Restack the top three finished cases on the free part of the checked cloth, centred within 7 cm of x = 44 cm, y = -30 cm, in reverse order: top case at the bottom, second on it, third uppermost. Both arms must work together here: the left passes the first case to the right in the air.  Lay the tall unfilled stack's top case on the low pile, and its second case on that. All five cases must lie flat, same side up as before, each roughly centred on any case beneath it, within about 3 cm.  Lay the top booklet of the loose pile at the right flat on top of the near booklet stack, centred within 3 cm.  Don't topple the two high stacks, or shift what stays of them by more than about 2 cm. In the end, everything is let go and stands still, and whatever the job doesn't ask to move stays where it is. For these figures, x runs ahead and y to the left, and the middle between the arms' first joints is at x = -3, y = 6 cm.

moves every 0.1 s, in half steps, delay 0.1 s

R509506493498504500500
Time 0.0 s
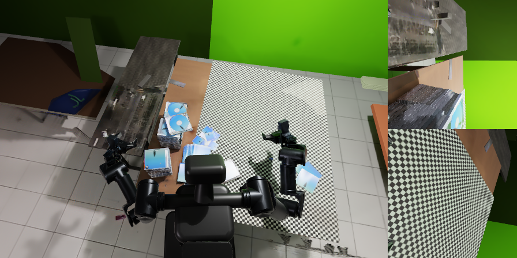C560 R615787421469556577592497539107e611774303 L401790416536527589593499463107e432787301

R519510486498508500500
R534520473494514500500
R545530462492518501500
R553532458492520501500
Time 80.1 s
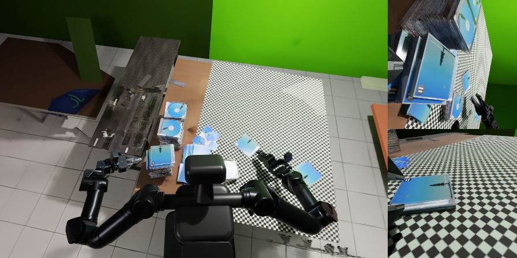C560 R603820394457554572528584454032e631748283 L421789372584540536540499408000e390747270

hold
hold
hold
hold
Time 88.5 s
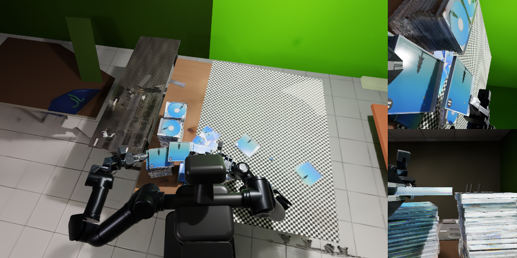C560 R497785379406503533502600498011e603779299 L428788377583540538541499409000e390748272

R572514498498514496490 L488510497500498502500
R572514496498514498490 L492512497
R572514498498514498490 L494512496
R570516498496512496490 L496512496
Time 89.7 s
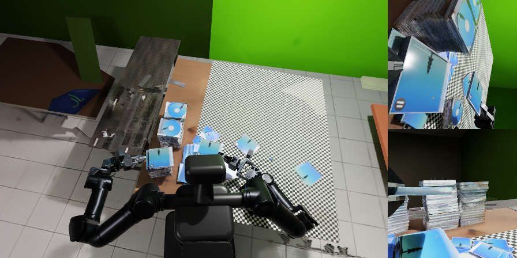C560 R537792381419508558506600493011e618763279 L426791376583541538542500409000e391749272

R569522507496514496490
R569520509496514496490
R569520509498512498490
R569522511498512498490
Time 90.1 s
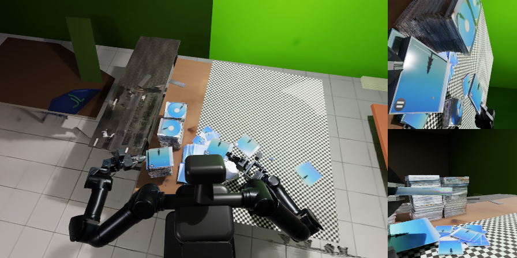C560 R551796383425511565507599491011e620759276 L426791376583541538542500409000e391749272

R569524511498514496490
R569522511498514496490e497498486
R567522513498514498490
R567522515498514498490
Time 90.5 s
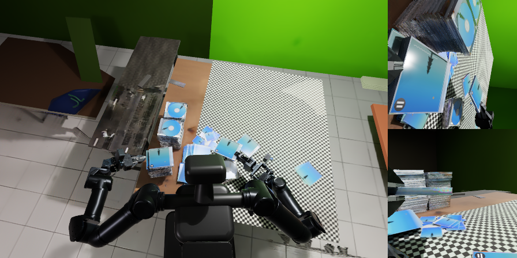C560 R566801386433513573508599489011e621758274 L426791376583541538542500409000e391749272

R565524515498514498490
R565524515498514498490
R566524519498514498490
R566524521500514498490
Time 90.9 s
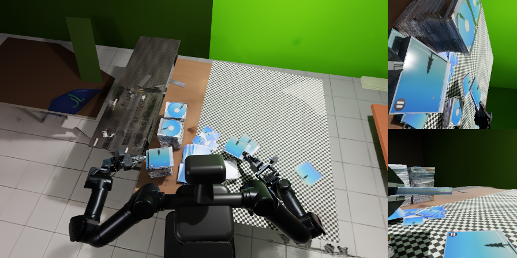C560 R579807389440516579508599486011e620758274 L426791376583541538542500409000e391749272

R562524525500514498490
R562526525500514498490
R556528528500514498490
R555532530498514498490
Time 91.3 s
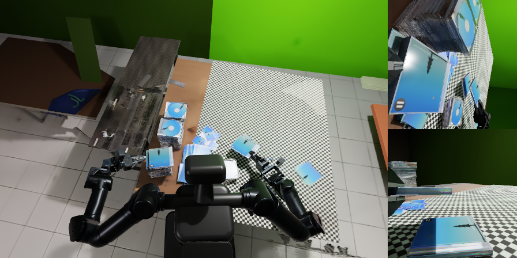C560 R590812393448517583508598485011e620759276 L426791376583541538542500409000e391749272

R543534535500512498490
R535538537500512498490
R517536533500510498506
R506534528498506498500e480530524
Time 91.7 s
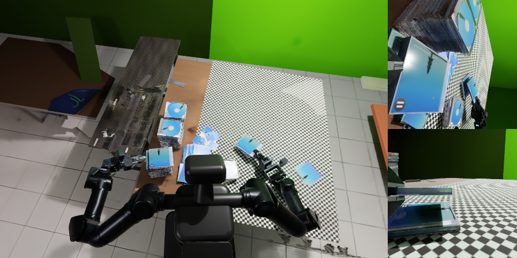C560 R599820399456520587509598482011e619763281 L426791376583541538542500409000e391749272

R497524518490502497514
R497514516481502491500
R495502512475500488509
R497498510471498484500
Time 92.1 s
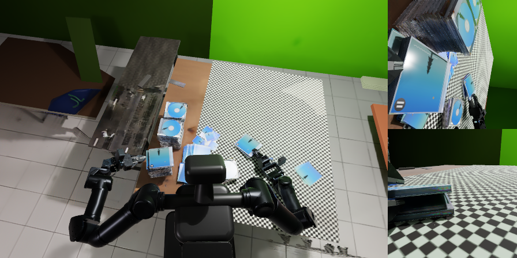C560 R599826402459535584514594468023e618765284 L426791376583541538542500409000e391749272

R500498502471498484508
R502496498475500486508
R510496477485500491507
R517494459494498496500
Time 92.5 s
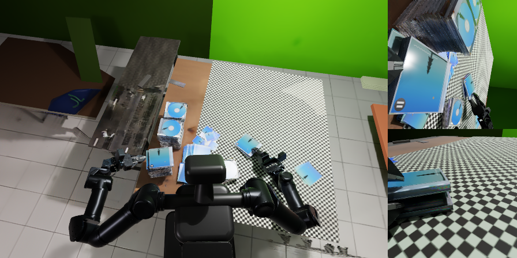C560 R599826402463552577522586453030e620762284 L426791376583541538542500409000e391749272

R515502465
R510490475
R508478479
R510478477
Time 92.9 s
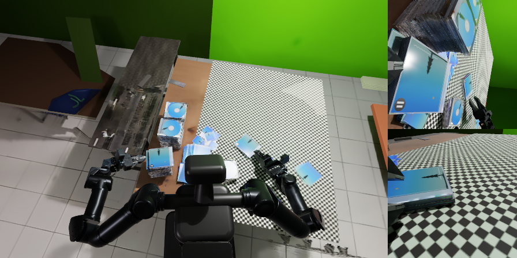C560 R602824396463554576523584452032e622759279 L426791376583541538542500409000e391749272

R508484479
R505490488
R501490492
R500486494
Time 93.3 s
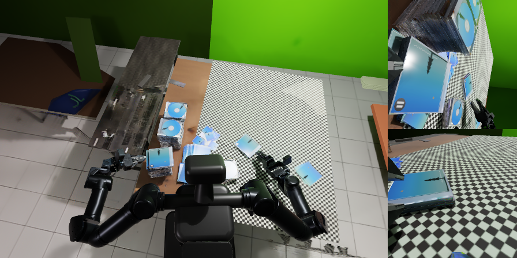C560 R603821393463554576524584452032e623756276 L426791376583541538542500409000e391749272

R502486496
R502488496
R502488496
R500488496
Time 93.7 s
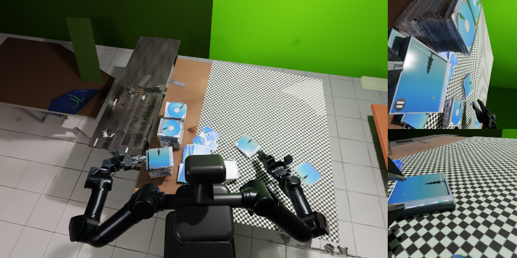C560 R603818393463554576524584452032e623755275 L426791376583541538542500409000e391749272

R500492496
hold
hold
hold
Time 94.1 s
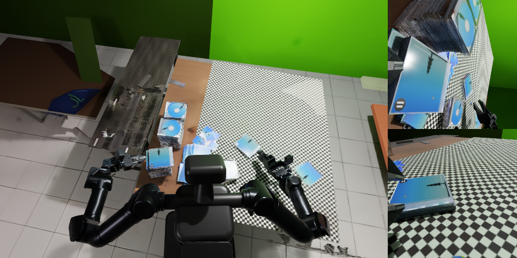C560 R604817392463554576524584452032e623754274 L426791376583541538542500409000e391749272

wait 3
R488498499500496502500 L506502500
R476496500500494502500 L512504501
R454492500502488506500 L524502500
R438488501505484508500 L530502502
R430486500505482508500 L530500502
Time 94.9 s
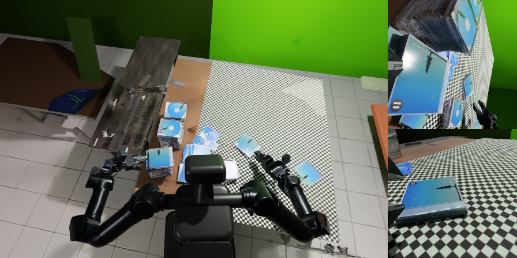C560 R595816392456552573524585454032e624755276 L430792376582541539543500410000e391749272

R428484500505480508500 L528500502
R428484500507480509500 L526498502
R430484502507480509500 L526498502
R430486500505480508500 L526498502
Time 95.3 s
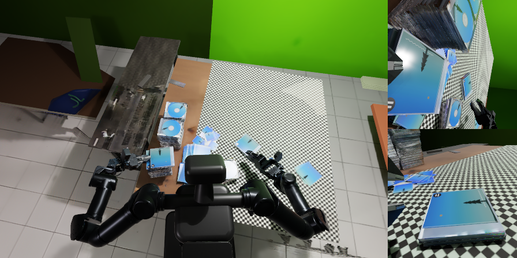C560 R583814391444547568525588460032e624756278 L434792377582541539543500410000e391750272

R430484502505482508500 L528498502
R428484502507482507500e492520523 L526498500
R428484502507480507500 L522498500
R428482502507480509500 L510496499
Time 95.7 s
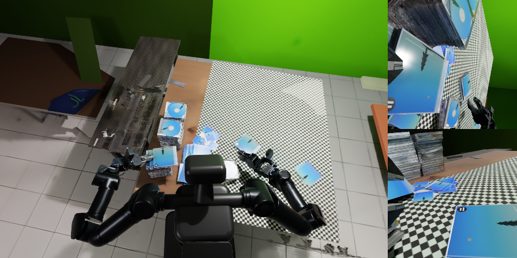C560 R568812390433542561525591466032e624758283 L438792377582541539543500410000e391750272

R430482502507482509500 L500494498
R430484502505482510500 L478484496500500498514
R428484502505482510500 L461478491500500498506
R428482504507482509496 L447474486502498500514
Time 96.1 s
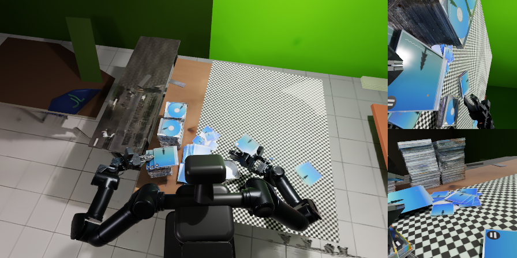C560 R554809389423535552523593472032e622762289 L437790377583541538542499409004e391749272

R428482504507480509500 L442472479500498500510
R430482504507480509500 L457480483500498500514
R430482504507482509500 L471488490500498502508e509504487
R428482504505482510500 L481490489500500500510e509506489
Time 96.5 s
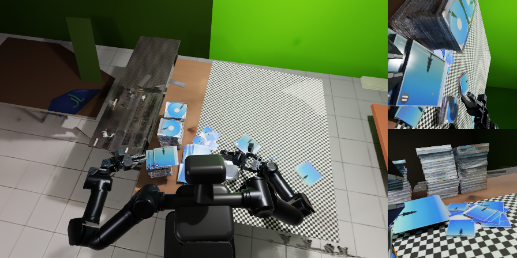C560 R540806388414529542521595478029e619767296 L427786374583541539542500409019e391748269

R426482504505482510500 L481486491502500500507
R428482504507482507500 L479488492502500500510
R428482502507480509500 L479490492500498500507
R428482502507480509500 L483492491500498500507
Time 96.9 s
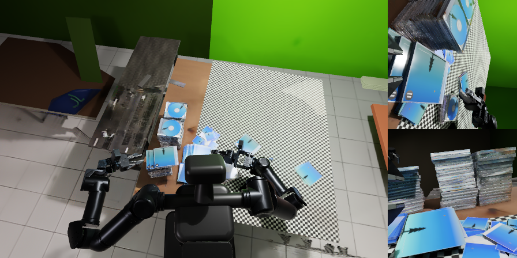C560 R526803388407522531518597484029e614771304 L424783372583541539542500409030e392748267

R426482504507482509500 L487494491500500500505
R426480504507482509500 L487494493500500500506
R426480502505480510500 L487494493500500500505
R426480504505480510500 L492496495
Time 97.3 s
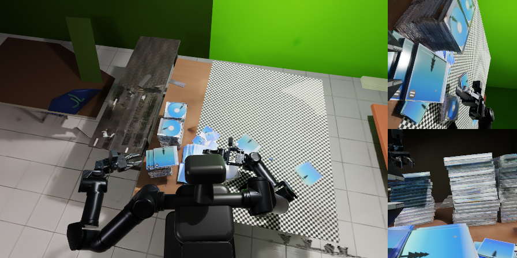C560 R512801387403516518514598489029e606776313 L421782371583541539542500409038e393748266

R426480504507482509500 L496498498
R426480502507482509500
R426480500505480510500
R428480502505482510500
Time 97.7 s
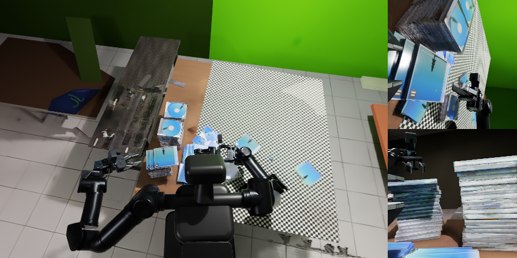C560 R498798386401509505509599494029e597778324 L420782370583541539542500409039e393748266

R434482503507484507500
R454486502504488506500
R462486503502490506500
R466492503502490504500
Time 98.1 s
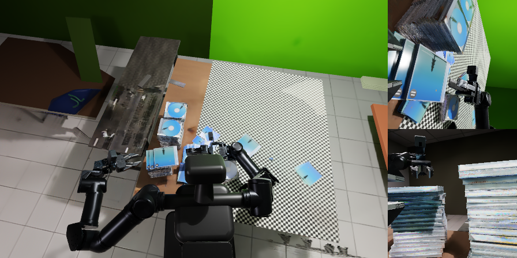C560 R486795386400504495504600497029e588778333 L420782370583541539542500409039e393748266

R466490501502492504500
R472490502502494504500
R478494500502494502500
R484496501
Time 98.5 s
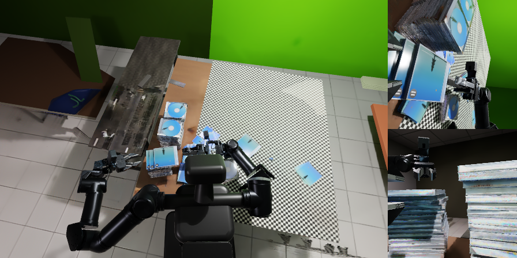C560 R481794386400502490502600498029e584777336 L420782370583541539542500409039e393748266

R486494501502496502500
R486496499
R484494501502496502500
R484496499
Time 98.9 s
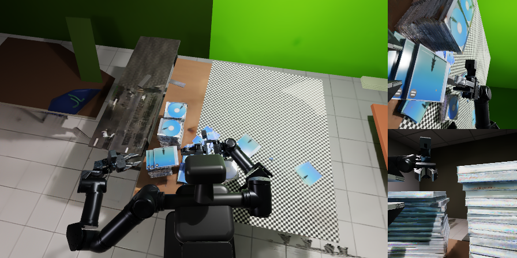C560 R479794386401501488501600499029e582777339 L420782370583541539542500409039e393748266

R486496501502496502500
R492498501e503490514
R496496502e507492509
hold
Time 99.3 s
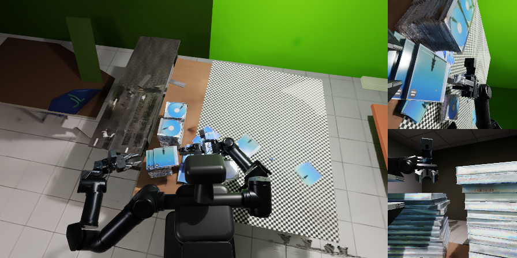C560 R477793386401500486500600500029e581776341 L420782370583541539542500409039e393748266

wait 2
R492500501
R486500499
R472500496
R464500497
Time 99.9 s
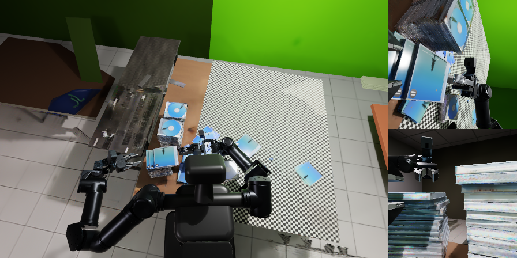C560 R475793386401501486500600500029e580776341 L420782370583541539542500409039e393748266

R461498495
R463498495
R469498492e494496506
R475500490e500496506
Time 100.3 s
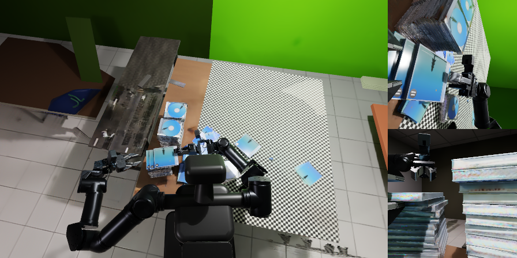C560 R467793385401500486500600500029e576776342 L420782370583541539542500409039e393748266

R483502489
R485500491
R483498489
R483498487
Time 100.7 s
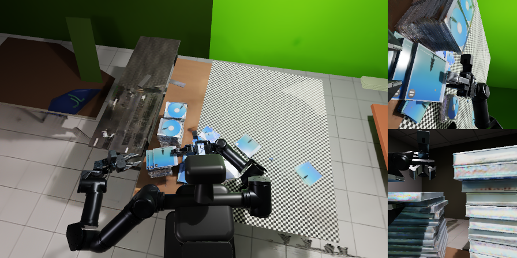C560 R465793383401501486501600501029e576776342 L420782370583541539542500409039e393748266

R489500489e506496504
R489500491e508494505
R491502493
R492498495
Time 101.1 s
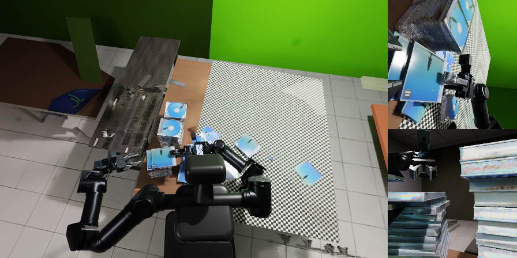C560 R462793382401500486500600500028e576775343 L420782370583541539542500409039e393748266

R496498496
R500500498
R502500498
R504502500e515492509
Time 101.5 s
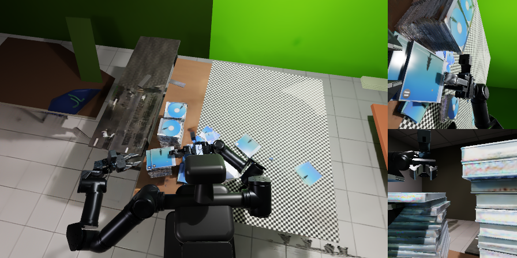C560 R462793382401500486500600501028e576775343 L420782370583541539542500409039e393748266

R504502500e515492509
R504504500
hold
hold
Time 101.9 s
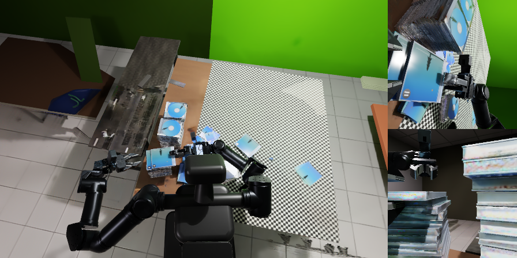C560 R463794381401500486500600500028e578774344 L420782370583541539542500409039e393748266

hold
R506500502
R510502501
R510502503498502500483
R510502501498500500483
R506500500500500500483
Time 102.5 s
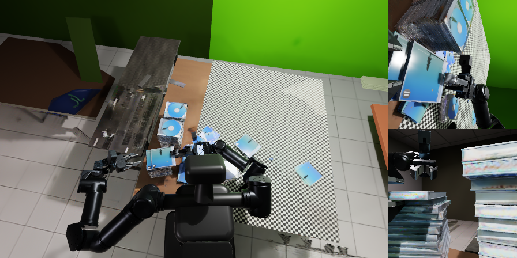C560 R464794382401500486500600500019e579774344 L420782370583541539542500409039e393748266

R504498500500500500491
R502478502500500500490
R504460502500500500490e518492505
R504458500500500502490e520492504
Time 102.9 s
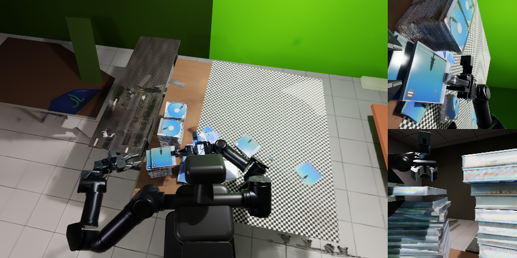C560 R465791382401500486500600499011e580774344 L420782370583541539542500409039e393748266

R504468500
R502484500
R500492502
hold
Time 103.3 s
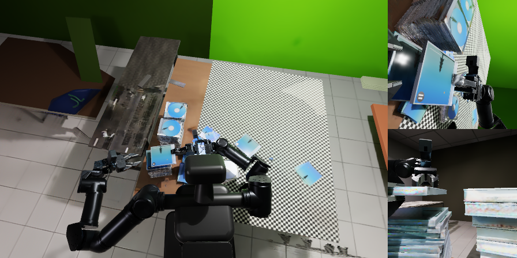C560 R465786382401500486500600500011e583773344 L420782370583541539542500409039e393748266

hold
R512494503500504500490
R523490506500506500490
R545486506500510498490
R559482507498512498490
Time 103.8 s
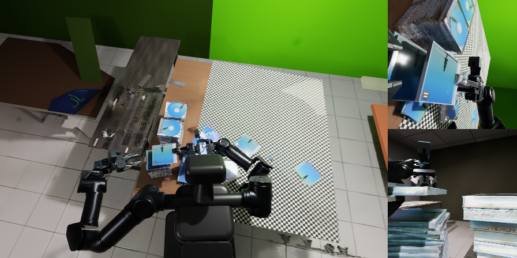C560 R469784383401501489501600500011e586773342 L420782370583541539542500409039e393748266

R569482509498514498490
R571486508498516496490
R571488508498516498490
R571490506498514498490
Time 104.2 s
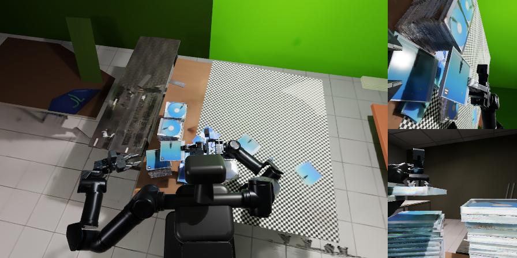C560 R482780385400502499502600499011e598772336 L420782370583541539542500409039e393748266

R571492506498514496490
R573494508500514496490
R573496508500514498490
R573498508498516498490e545484454
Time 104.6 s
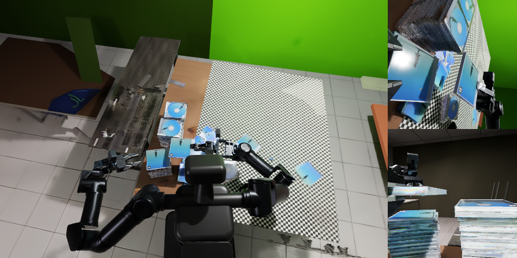C560 R496778387400504509504600498011e609769328 L420782370583541539542500409039e393748266

R573500508498516496490e542482452
R573504508498514496490
R573506508498514498490
R573506508498516498490
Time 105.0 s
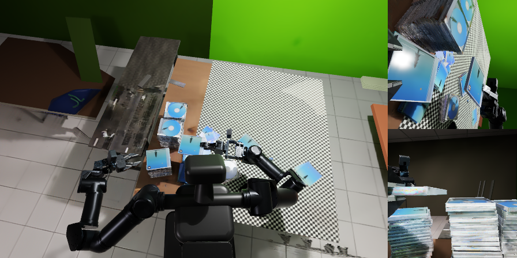C560 R510777389402505520505600497011e618764320 L420782370583541539542500409039e393748266

R573510506496514496490
R573512506496514496490
R573514508498516496490
R571516506498514496490
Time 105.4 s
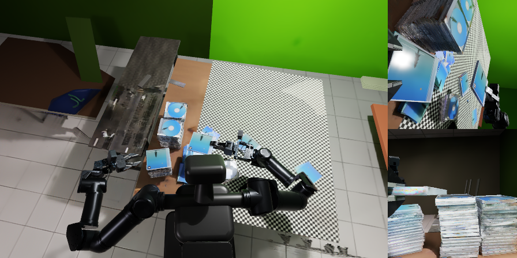C560 R527778392405507531506600496011e626756312 L420782370583541539542500409039e393748266

R571520506498514496490
R571522508498514496490
R571526506498514496490
R571528508498516496490
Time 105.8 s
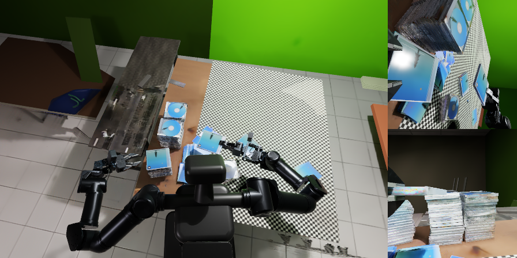C560 R539780394408509539507600495011e631750308 L420782370583541539542500409039e393748266

R571530506496516496490e514476475
R569532507496514496490e510480477
R569534507498514496490
R569534507498514496490
